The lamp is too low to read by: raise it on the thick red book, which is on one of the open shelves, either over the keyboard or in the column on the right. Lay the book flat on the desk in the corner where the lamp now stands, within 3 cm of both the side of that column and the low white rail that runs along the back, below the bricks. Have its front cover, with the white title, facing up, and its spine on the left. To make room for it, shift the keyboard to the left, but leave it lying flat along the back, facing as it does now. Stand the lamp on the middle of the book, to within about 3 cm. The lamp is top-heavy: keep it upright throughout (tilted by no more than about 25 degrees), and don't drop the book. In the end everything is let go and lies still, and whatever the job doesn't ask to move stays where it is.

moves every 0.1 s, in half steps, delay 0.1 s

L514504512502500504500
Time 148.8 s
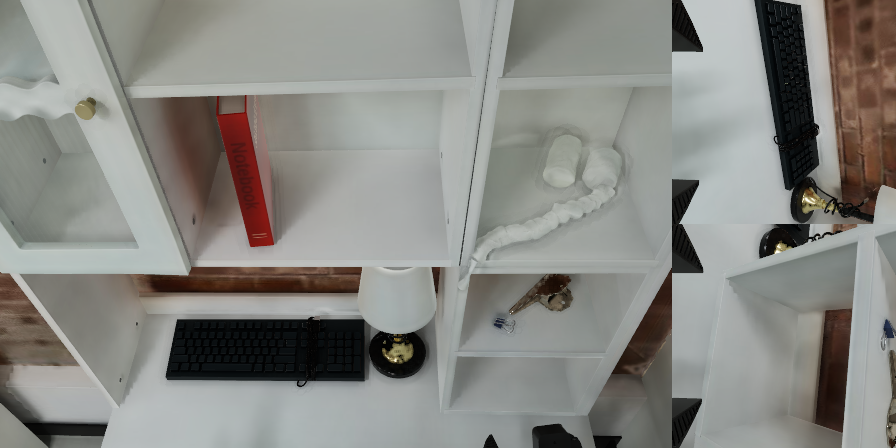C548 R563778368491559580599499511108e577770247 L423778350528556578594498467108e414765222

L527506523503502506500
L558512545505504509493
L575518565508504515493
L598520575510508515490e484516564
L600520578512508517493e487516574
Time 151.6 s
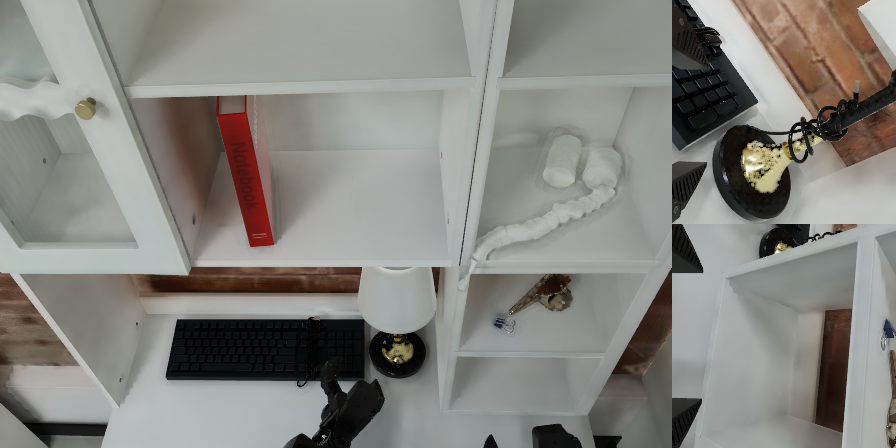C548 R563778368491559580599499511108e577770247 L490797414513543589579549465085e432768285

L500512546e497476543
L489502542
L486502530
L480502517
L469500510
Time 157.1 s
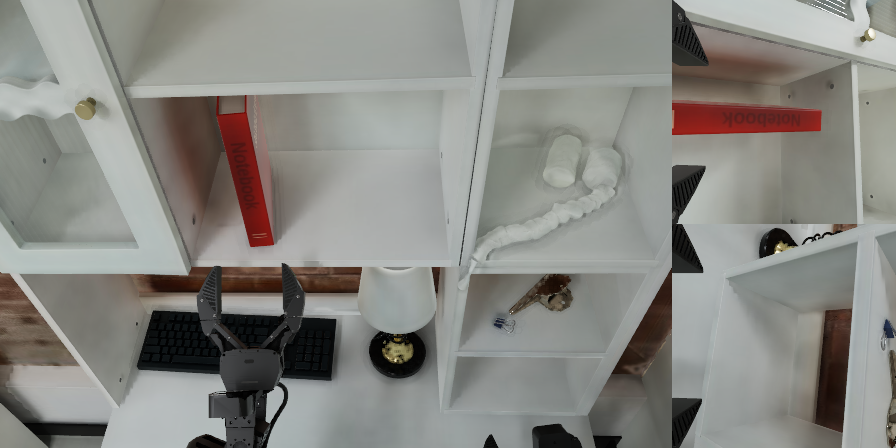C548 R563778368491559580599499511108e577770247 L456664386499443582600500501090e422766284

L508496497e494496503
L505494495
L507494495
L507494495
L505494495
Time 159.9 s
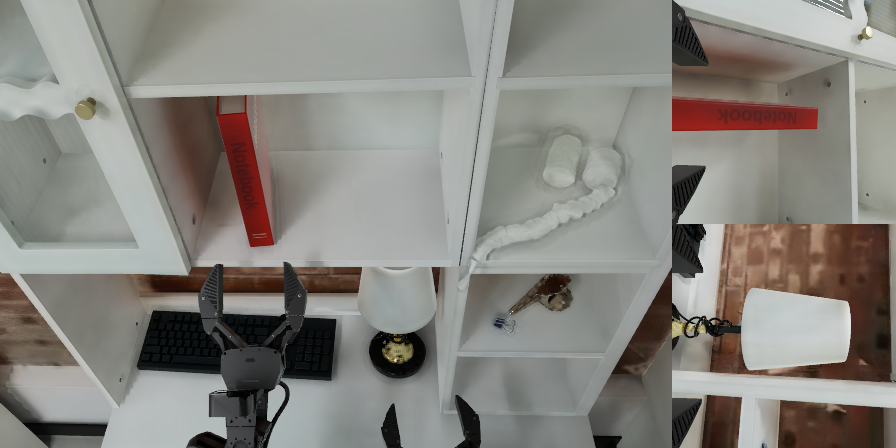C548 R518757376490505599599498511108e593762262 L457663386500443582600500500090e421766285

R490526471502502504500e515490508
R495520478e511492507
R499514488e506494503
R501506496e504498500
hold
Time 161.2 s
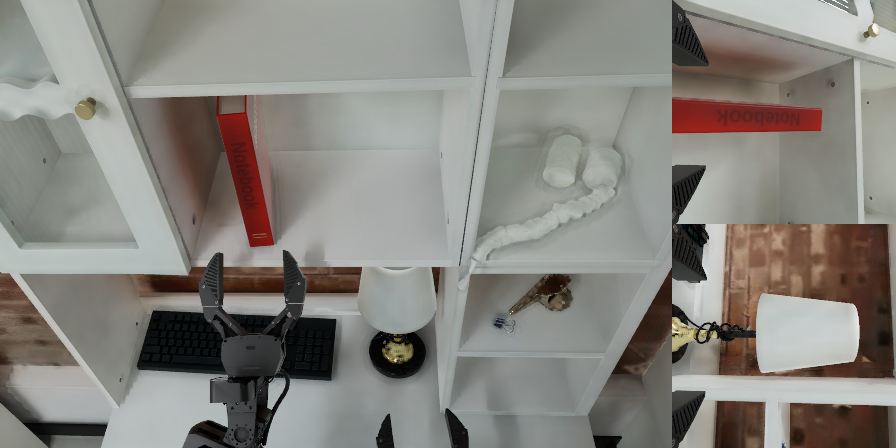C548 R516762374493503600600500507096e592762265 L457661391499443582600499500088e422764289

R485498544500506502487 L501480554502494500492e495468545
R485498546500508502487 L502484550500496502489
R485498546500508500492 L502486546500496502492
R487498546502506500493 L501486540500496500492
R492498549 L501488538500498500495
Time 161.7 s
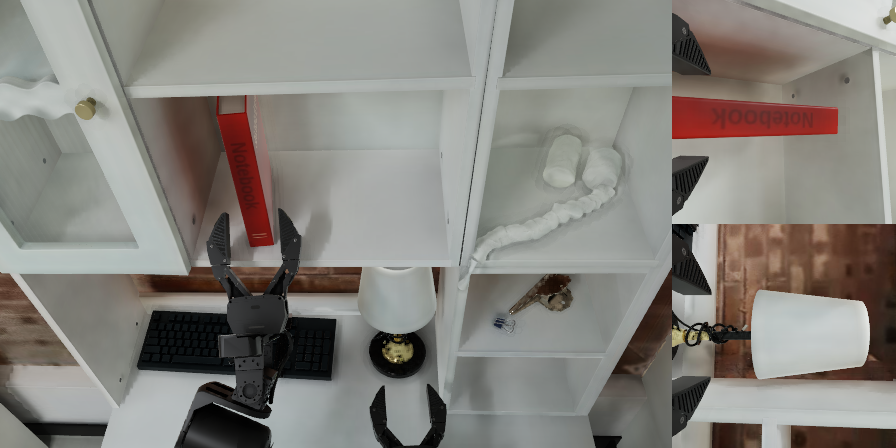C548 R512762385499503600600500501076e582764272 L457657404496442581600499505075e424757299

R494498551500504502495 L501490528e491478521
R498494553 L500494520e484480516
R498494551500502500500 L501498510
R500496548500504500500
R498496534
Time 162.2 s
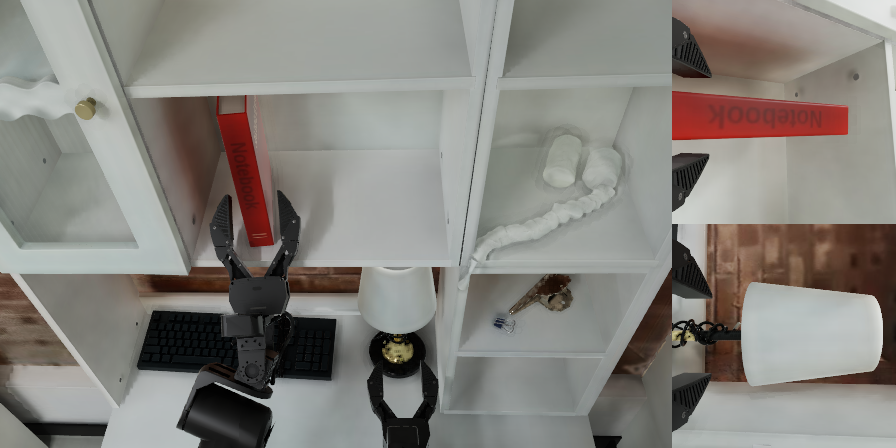C548 R511763397501503600600500499071e576763278 L457655409495442581600499505071e423753303

R497496525
R499496512 L500502500500498500460e488494501
R499496506e503494512 L500500500500498500460e488494501
Re503494510 L502500500500500502460
L500500500500500500460
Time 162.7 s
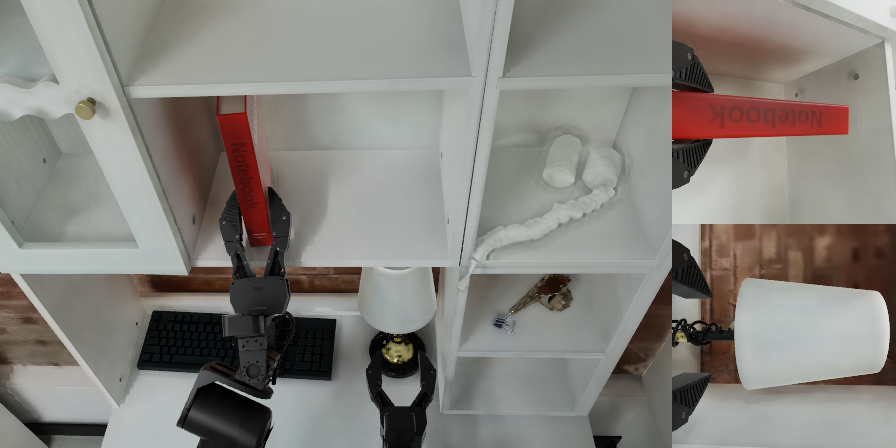C548 R511762402502503600600501498071e573762281 L457655409495442581600499505037e422752303

L498502500500498500464
L498502500500498500464
L500502500498500500464
hold
hold
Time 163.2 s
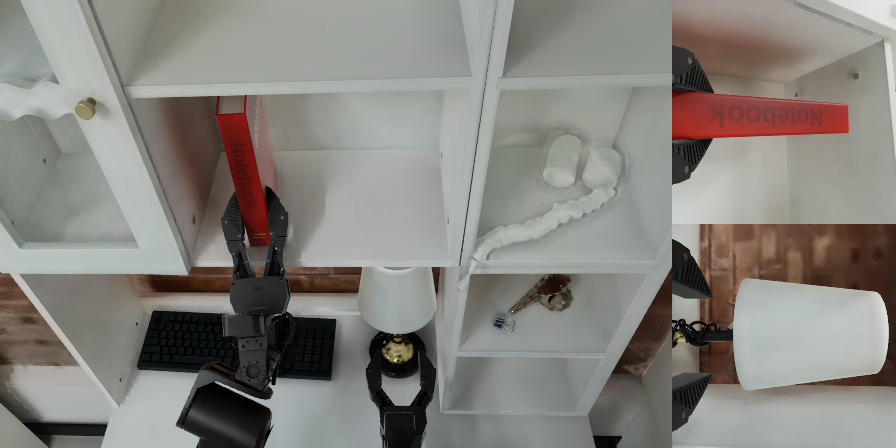C548 R511762402502503600600501498071e573762282 L457655409495442581600499506037e422752303

hold
hold
L500496500
L500490500
L499482490500502500490
L498474480502504500490
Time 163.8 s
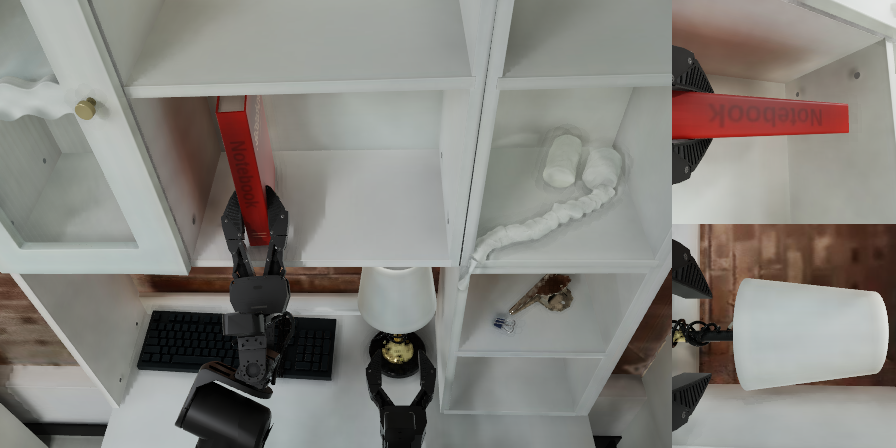C548 R511762402502503600600501498071e573762282 L457655409495443582600500505037e420752303

L492472451504512500490
L489474427504520500490
L483480409504522500490
L482486401502524500490
L479488398502526500490
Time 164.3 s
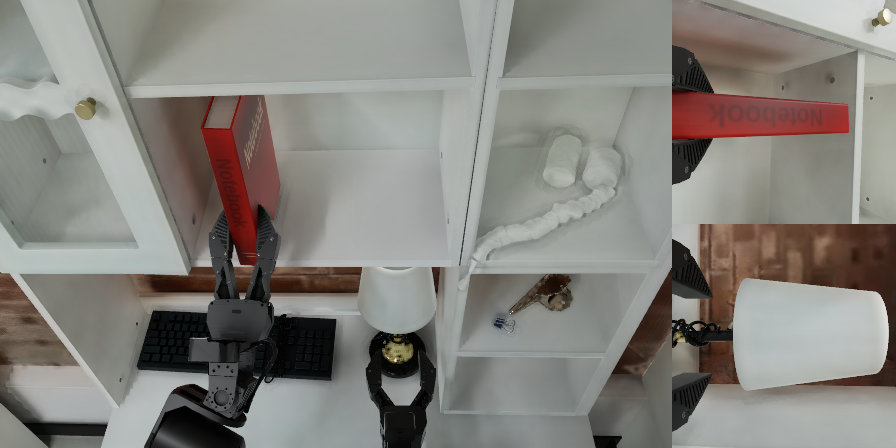C548 R511762402502503600600501498071e573762282 L456652395508444582599499490037e414755297

L477488398504526500490
L470492401504526500490
L466498405502528500490
L463500408502528500490e481524430
L461500410504530500490e490522431
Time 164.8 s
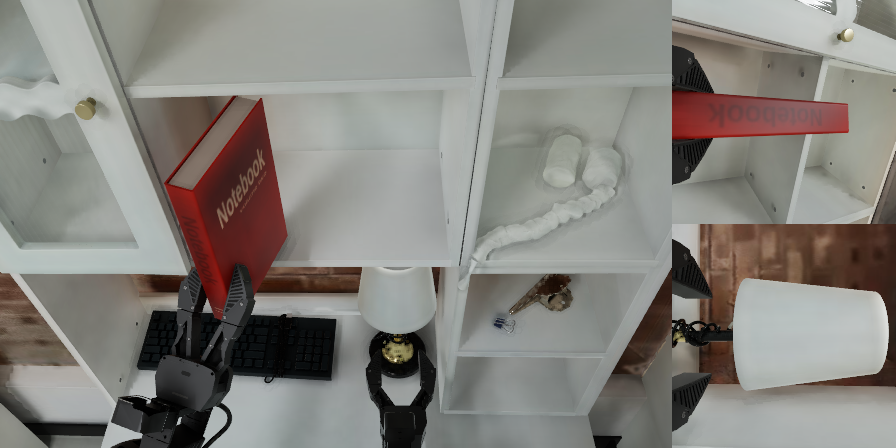C548 R511762402502503600600501498071e573762282 L451652371531444577593499462037e404760281

L459500414504528498490
L458500421502524498490
L469500441502518500490
L477500461502510500490
L488500481
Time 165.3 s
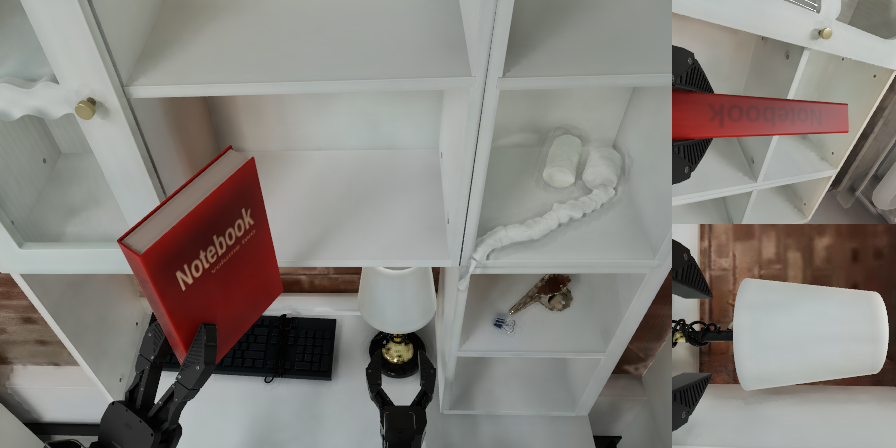C548 R511762402502503600600501498071e573762282 L444653352548443566580499440037e401763267

L493496493
L500496496
L500496496
L500496496
L500496496
L500496496
L500496496
L498496498
L498498498
hold
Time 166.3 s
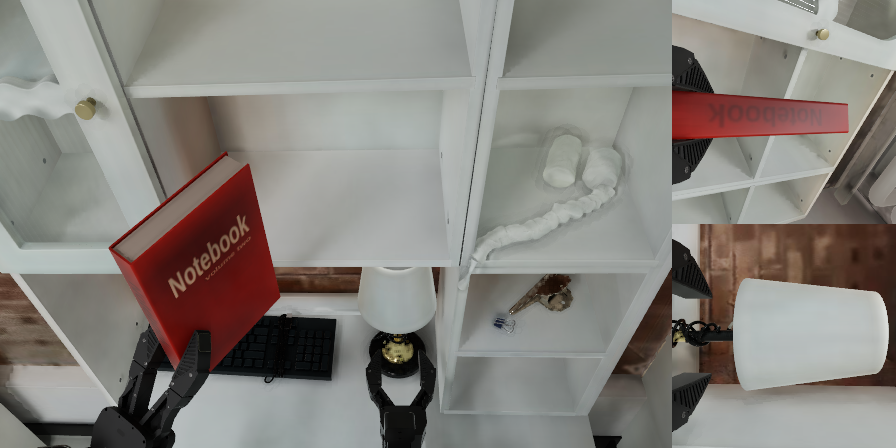C548 R511762402502503600600501498071e573762282 L443652351548442566580499440037e402764264

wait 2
R501502510 L498518498496504500490
R502502520 L496534497494506499490
R501500542 L490568497488512497490
R501498558 L487592494483518496490
R504496566502502498500 L479608494479518494490
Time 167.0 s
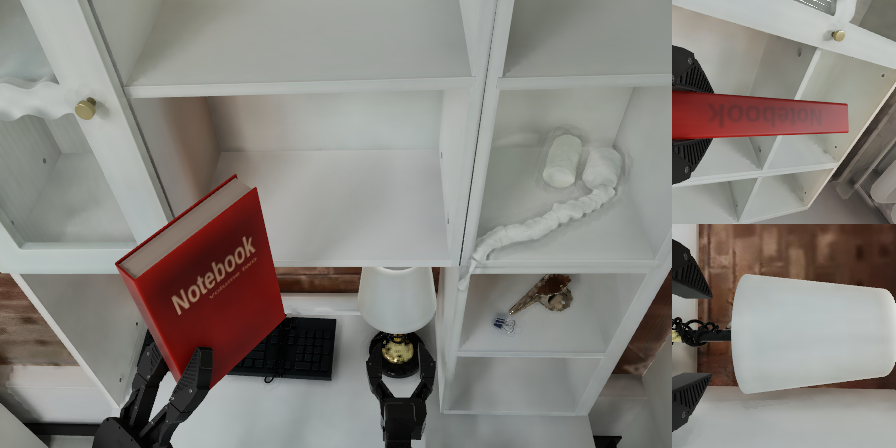C548 R511763408502503600600500498071e571761285 L443662349553445565575495434037e404766257

R502498566e478472547 L479614493477518495490
R502498562e480470547 L481616494475520495490
R499494561 L483614494475520493490
R496496553 L486610498469518494490
R500498546 L492608499463518494490
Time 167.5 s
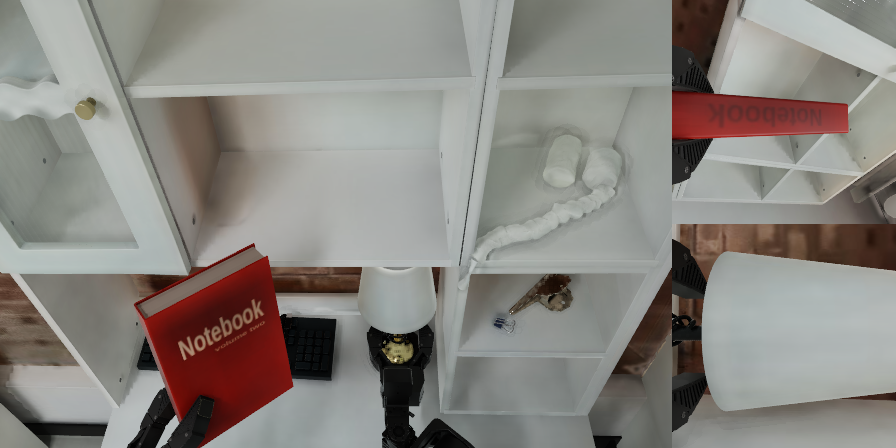C548 R512763423503503600600499497071e565755294 L439689347562455564561478424037e409768238

R500498534 L496604499461518495490
R501498524 L498604498459516495490
R497498512500500502488e502484518 L500602498459516495490e469468461
R499498504500500502488e508484515 L501602496459518495490e464468472
R496496500500498498473 L504604500457518495490
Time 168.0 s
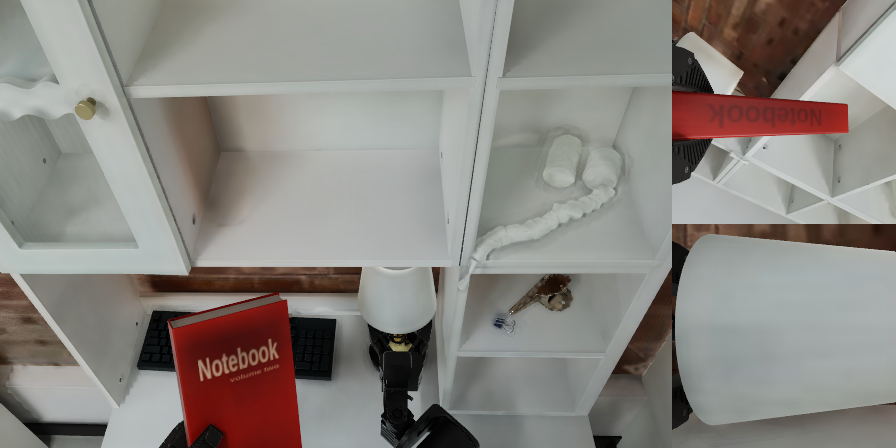C548 R512763430503503600600501497066e561752298 L438716346571475566548449429037e404762227

R498500500500498498479 L504600500457516493490
R498498500500500500469 L511596505457512491490
R498498500500500500478 L515594510457510491490
R498498500500500500470 L522590511457510491490
R500500500500500500479e507488509 L524588513457508491490
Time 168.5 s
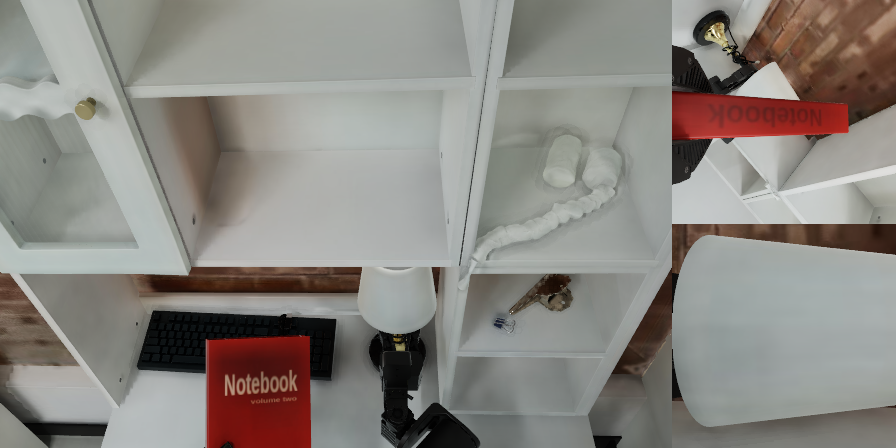C548 R512763430503503600600500497025e562750299 L441743349577497563536420453037e396757228

R500500500500500500475e509488511 L526586513459506491490
R498500500500498498475 L526586513458506489490
R500500500500500500475 L528582513461508491490
L528580513465508492490
L531574510473504491490e504512530
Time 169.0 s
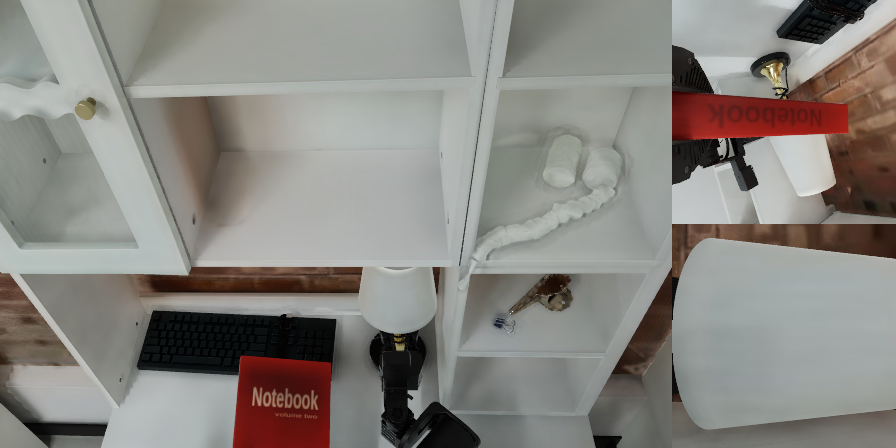C548 R512763430503503600600500497026e563749301 L446766353580513558528405483037e392756234

L535572508477502493490e515520522
L537562506481504492490
Re507488511 L537556506485504492490
Re507486511 L529542505489502493490
L521530504494502497490
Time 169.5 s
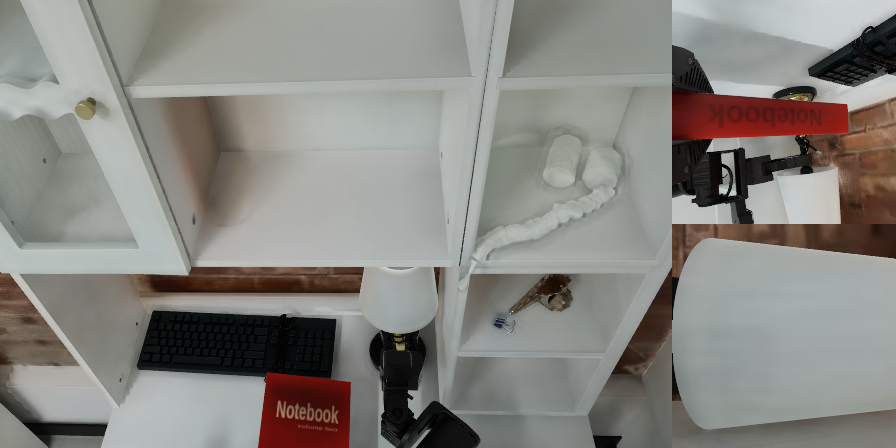C548 R512763430503503600600500497026e564748301 L454782355582518554523403499037e394759239

L510510501
L506500499
L502496500
L502496500
L504496498
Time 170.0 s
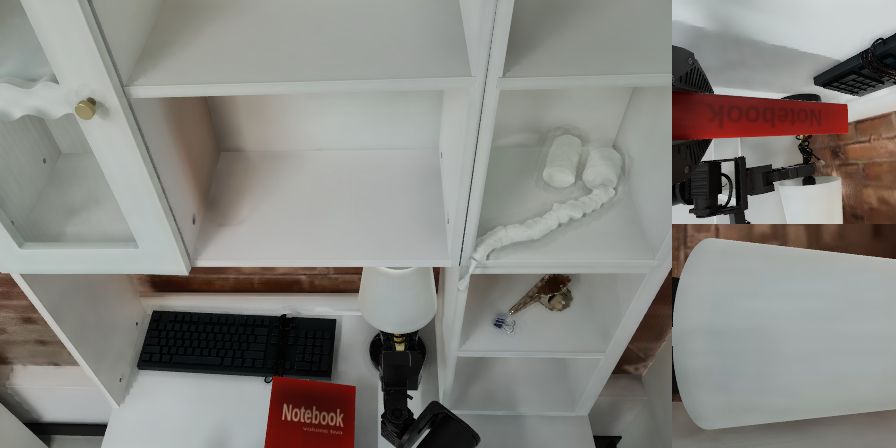C548 R512763430503503600600500497025e564748302 L455784355582519554523403500037e395760240

L504496498
L504496498
L502498498
L502498500
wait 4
R500494500
R500488500
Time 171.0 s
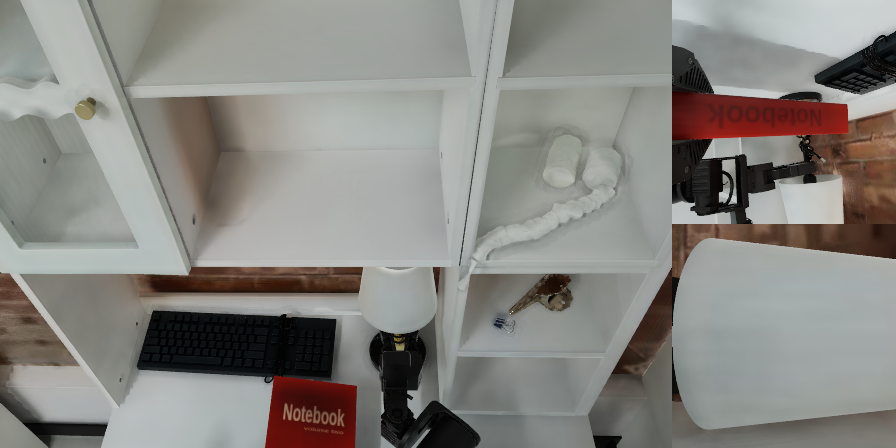C548 R512763430503503600600500497025e564747302 L455784355582518554522402499037e395760240

R498472500
R496454500 L502500500
R494430499 L516506500
R492412499506498501490 L530510500
R494406499506498501490 L551518502
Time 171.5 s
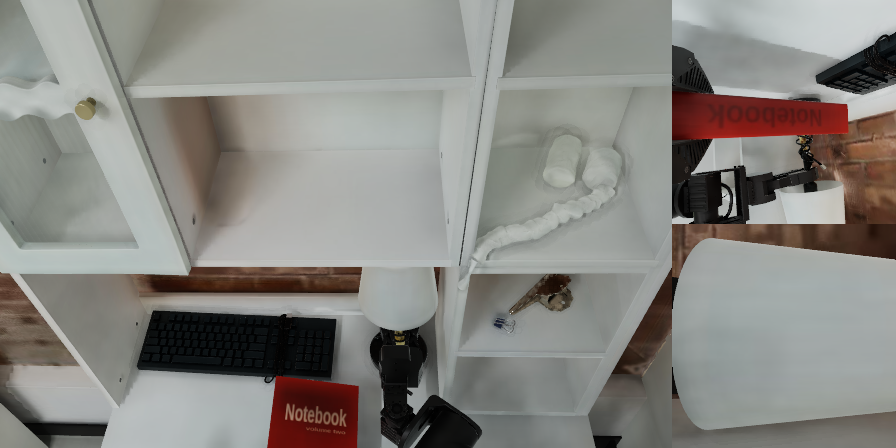C548 R512756429503506600600499497025e568745304 L458785355582518553522402499037e397761240

R496406499506500501490 L561522505
R496412499506500503490 L569522504
R494418499506500503490e517468520 L569520504498500498490
R498438498e514472516 L569516506
R496450500 L567512508
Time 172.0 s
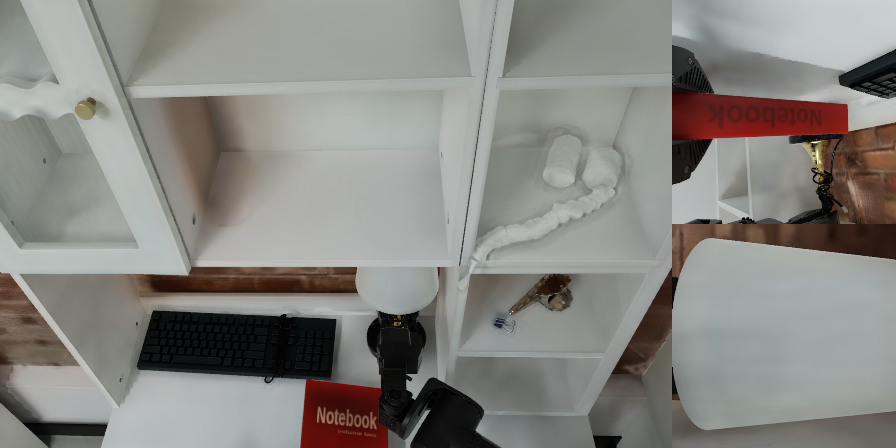C548 R511742428504505600600500497025e572740307 L474791356582519553522402501037e406767241

R496470500 L566506510
R498476500 L564504512
R498478500 L560502513
R498478500 L558504513
R498480502 L543504509
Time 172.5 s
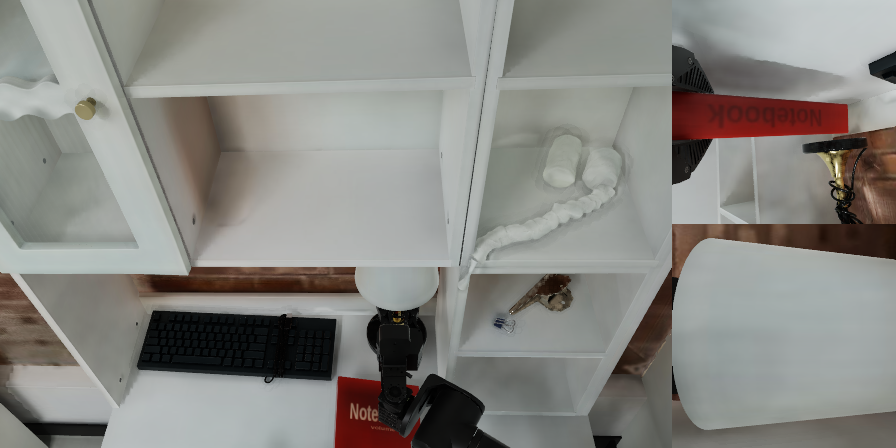C548 R511740428503505600600500497025e573739307 L489792359582519553522402500037e413771244

R498480502 L529502507
R498482500 L513502504
R498488500 L504502501
R498492500
hold
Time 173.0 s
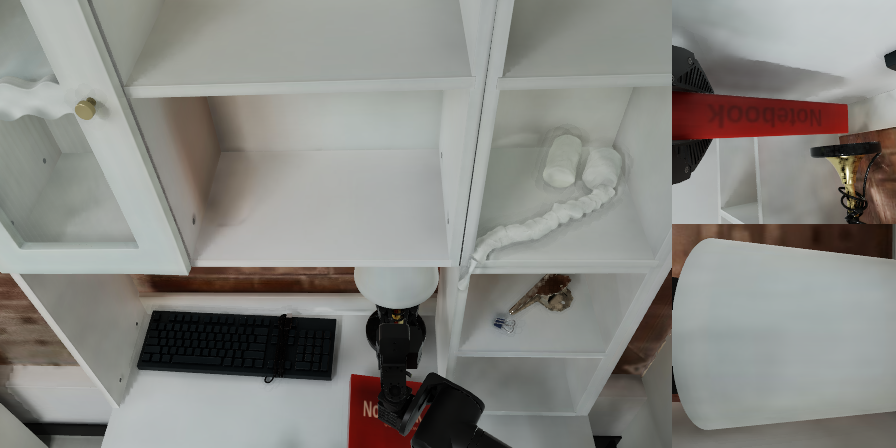C548 R511738428503503600600500497025e573738308 L494793360583518553522402500037e417772245

hold
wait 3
L501500512
L501500524
L502500548
L504500564
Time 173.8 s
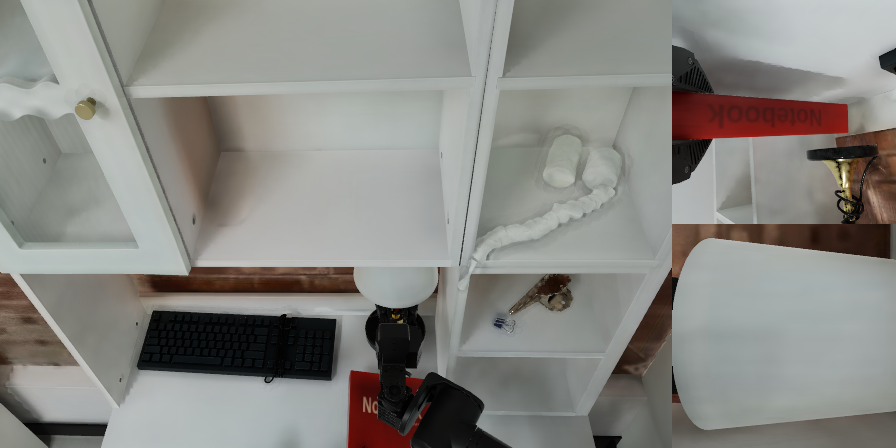C548 R511738428503503600600500497025e573738308 L494793363582519554522402501037e418772249

L506498578502498500490
L506498582
L506500582e502488580
L504498582e500484583
L503500574
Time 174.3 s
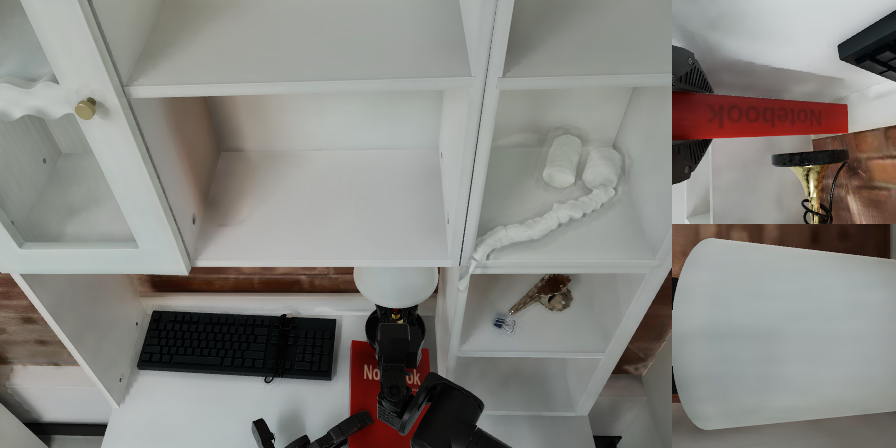C548 R511738428503503600600500497025e573738308 L495794382582518554521402500037e420772267

L505500570
L510500561
L509500557
L508500549
L507502543
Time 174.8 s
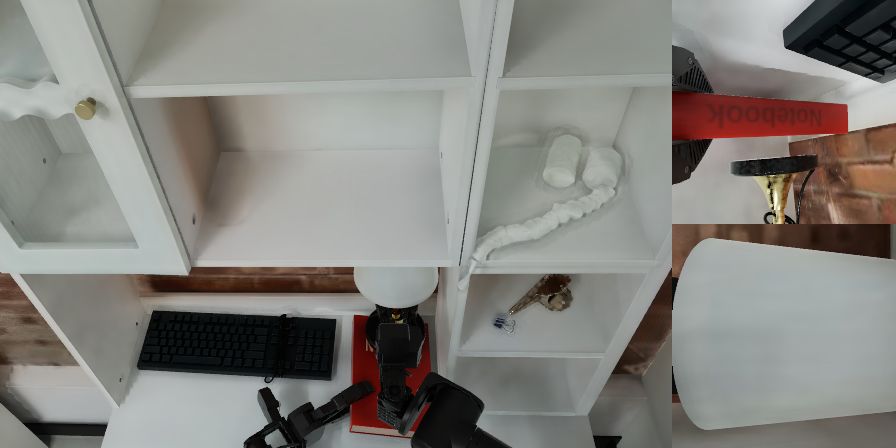C548 R511738428503503600600500497025e573738308 L496795398582518555522402500037e423767283

L508506531
L507508523
L504506518
L503502512
L501498506e491494507
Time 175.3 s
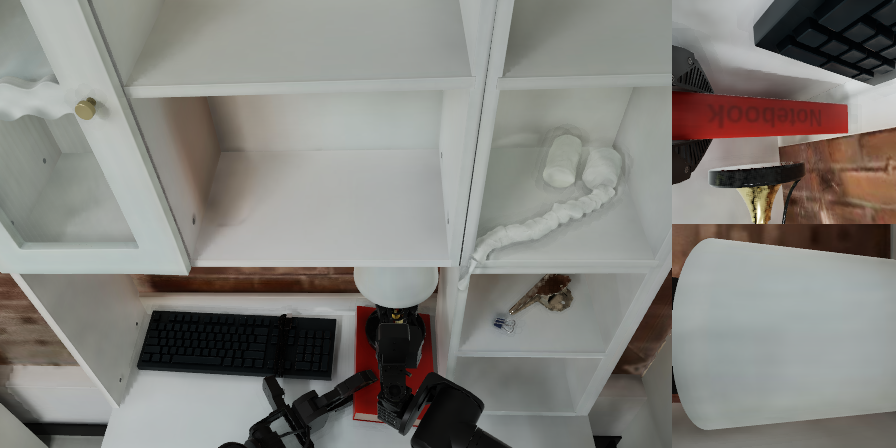C548 R511738428503503600600500497025e573738308 L498797405582518554522402500037e426764291

Le488496503
hold
hold
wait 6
L500500500502500502514
L500498500502500502510
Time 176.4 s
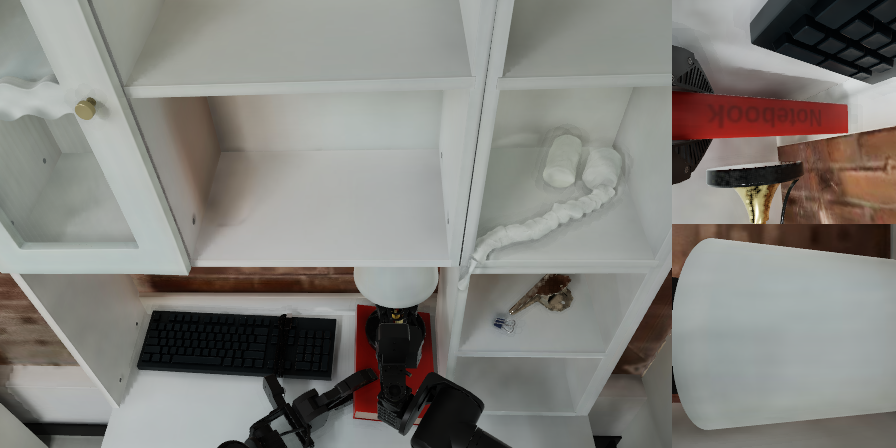C548 R511738428503503600600500497025e573738308 L498797405582518554522402500038e425763291

L500500500501500506516
L500504500499500512510
L504504501501500524511
L506504501502498534507
L506502501505500538506
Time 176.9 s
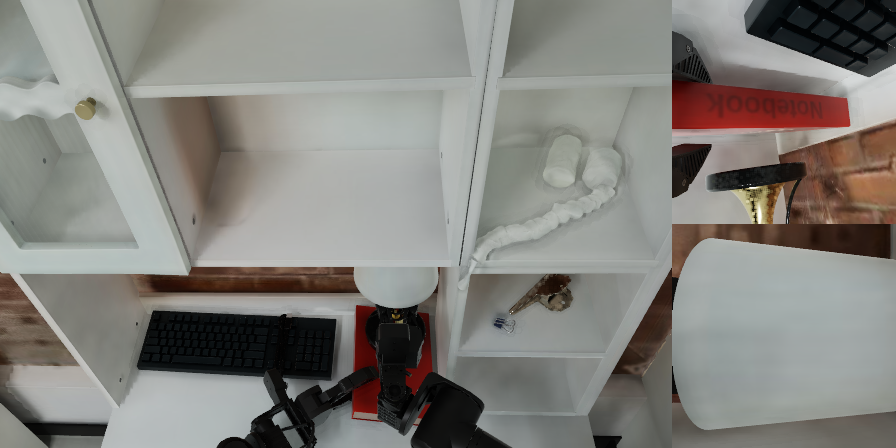C548 R511738428503503600600500497025e573738308 L499797406577531555538407499057e424763291

L508502499503502538500e488496501
L496502500501500528500
L488496501504502516500
L472506501501500508500
L464506502
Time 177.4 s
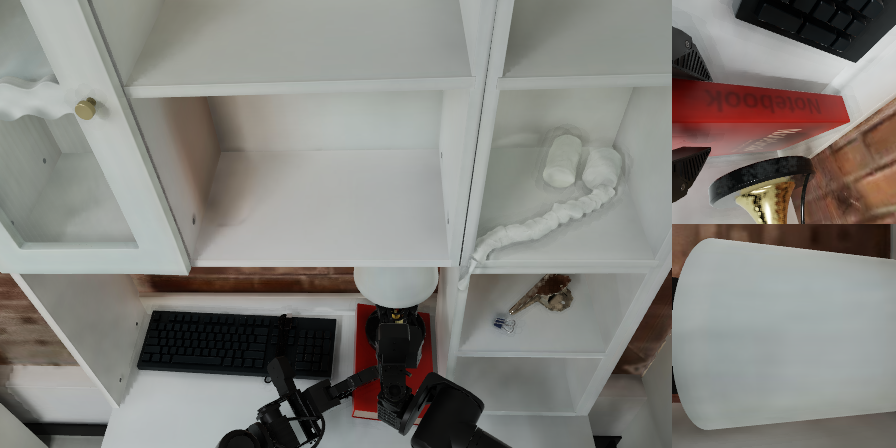C548 R511738428503503600600500497025e573738308 L497797406570546555556417498060e421762291

L462502499
L461502497
L463498490
L464494486
L472496487
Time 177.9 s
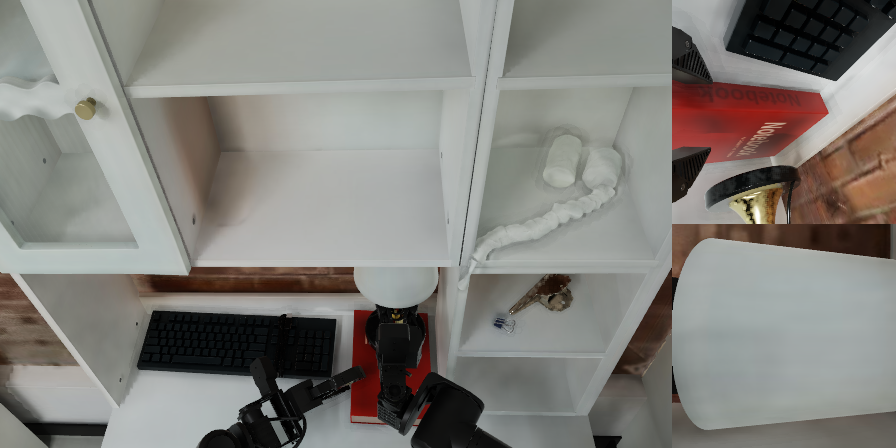C548 R511738428503503600600500497025e573738308 L488795405570545555556417498060e416761289

L482500488
L491504491
L495508495
L498508496
L498508498
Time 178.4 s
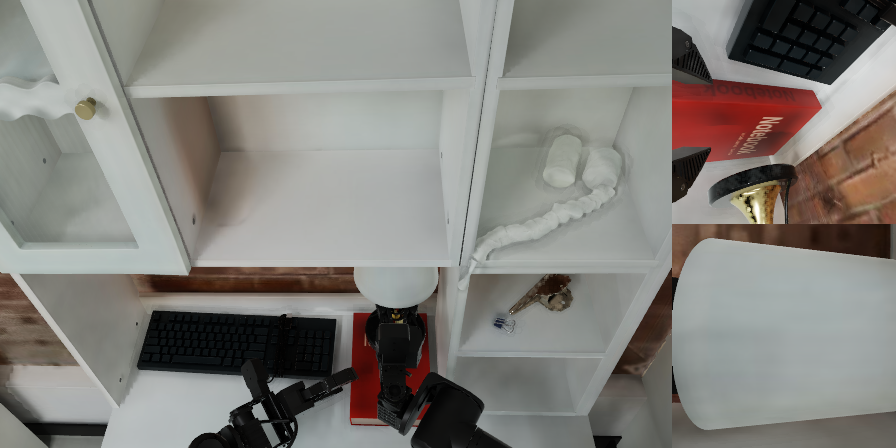C548 R511738428503503600600500497025e573738308 L485794404570546555556417498060e414761288

L498508498
L498508498
L500506498
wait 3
R500508496 L493496493
R499514492 L484490486
R496532480 L469478474
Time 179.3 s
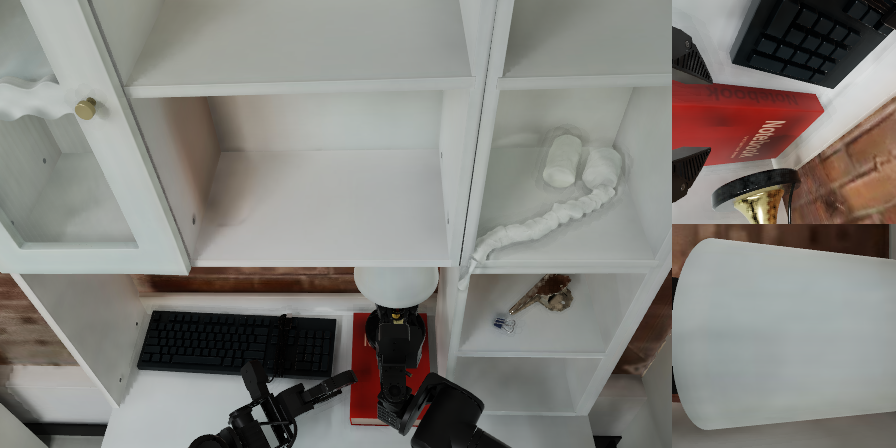C548 R511738427503502600600500497025e573739307 L484795402569546555557418498060e411761285

R492544471 L457472463
R490550469 L448468456
R490550469 L448466454
R493546475 L450468456
R494544481 L452470455
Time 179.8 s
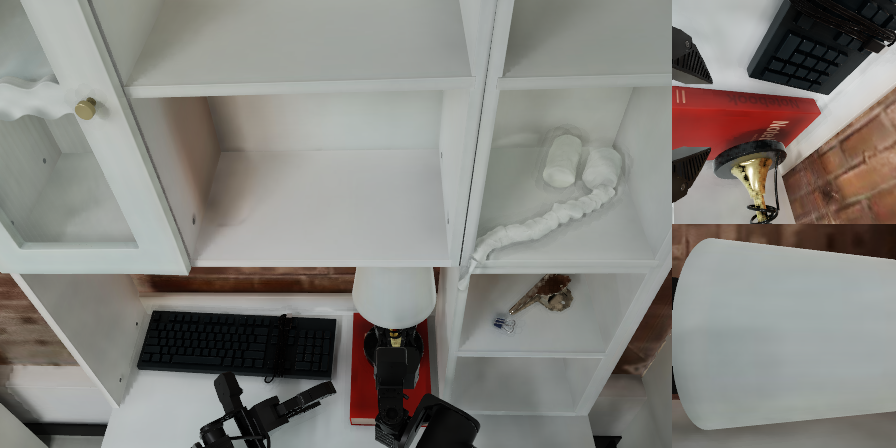C548 R509748421503502600600500497025e573743304 L472787391569546555556417498060e403761276

R497536490 L464476468
R497532494 L475484479
R496522497 L491490489
R496516497 L498496496
R496510497e504496503
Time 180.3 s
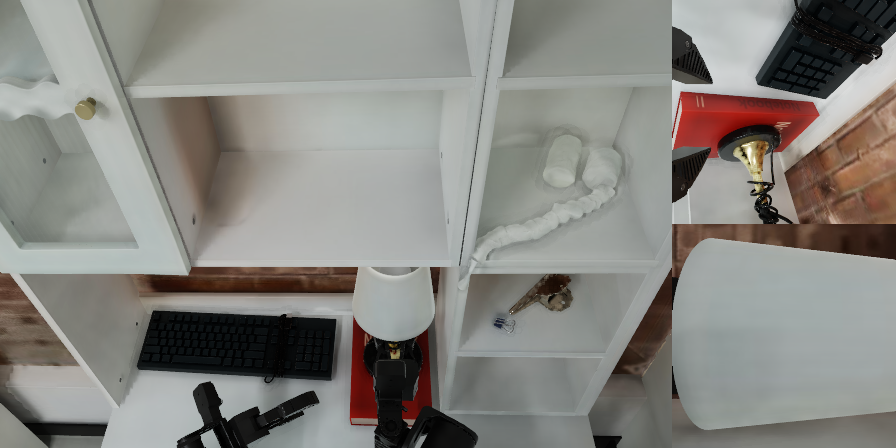C548 R509753420504503600600500496025e572745302 L466784386569546555557418498060e397760271

R498506498e504494503
R500504500
R502504500
R500506500
R500504500
R500504498
R500504498
R500504498
R500504500
R500506498498500500508
R500506498
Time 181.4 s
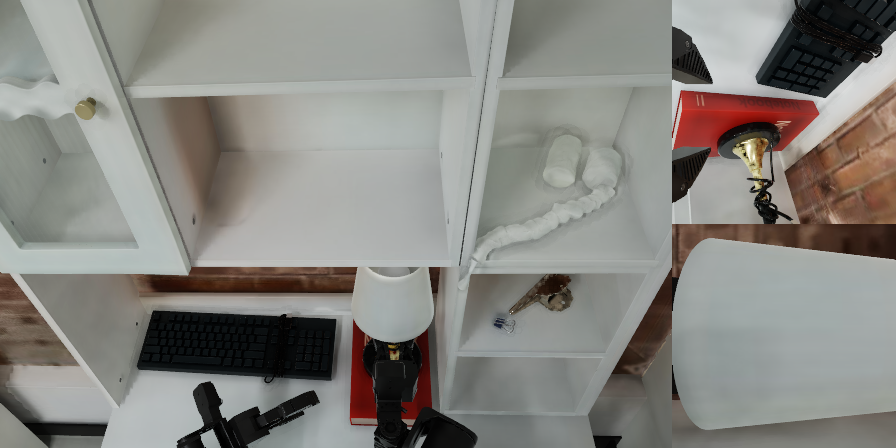C548 R509754420503503600600500497025e572745303 L466784386569546555556417498060e397760271

R500506498500500500521
R500506498500500498521
R500510498498500498540
R502512498498500498530
R501510488498500500520
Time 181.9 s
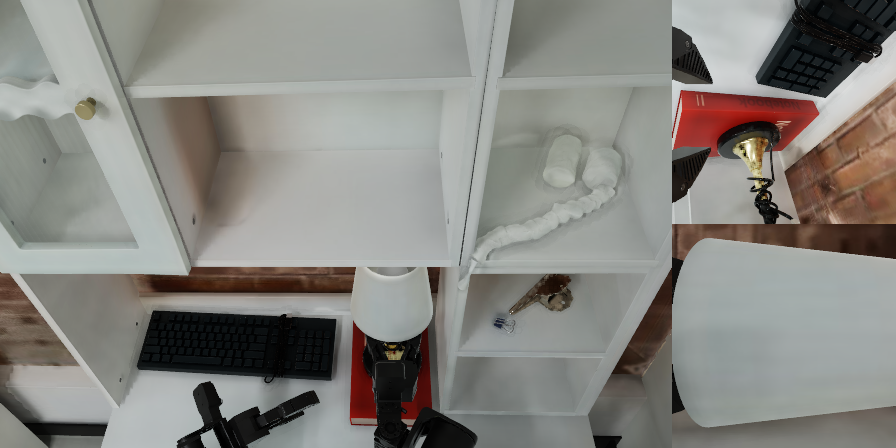C548 R509753419503502600600500497063e573745302 L466784386569546555556417498060e397760271

R499508478498500500507
R497504460
R499504444
R497504426500498498506
R495504414500498498506
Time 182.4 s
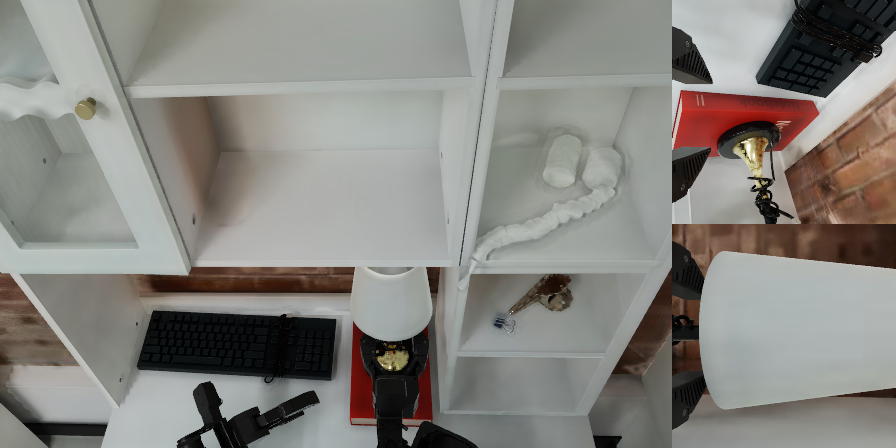C548 R509753410503502600600500497069e577746300 L466784386569546555556417498060e397760271

R492504400498498500508
R491504392498498500505
R491504392498498498505
R494506398
R495504424e511528460
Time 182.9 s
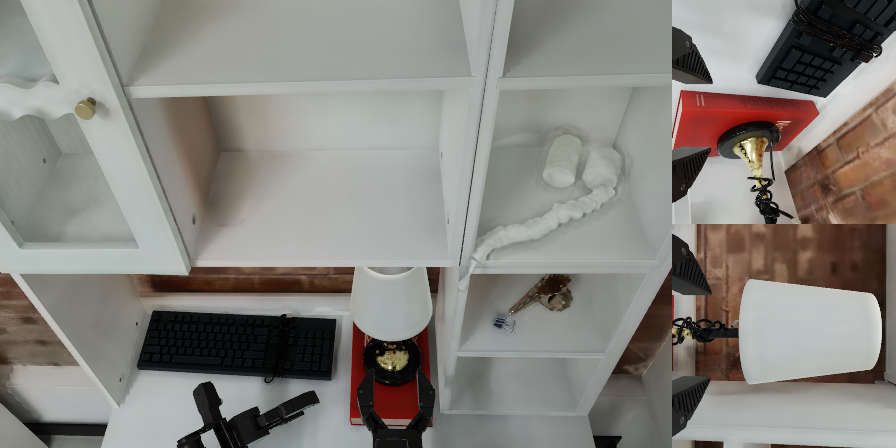C548 R508753385503503600600500497078e584750293 L466784386569546555556417498060e397760271

R496506448e503532459
R501506476
R501504492
hold
hold
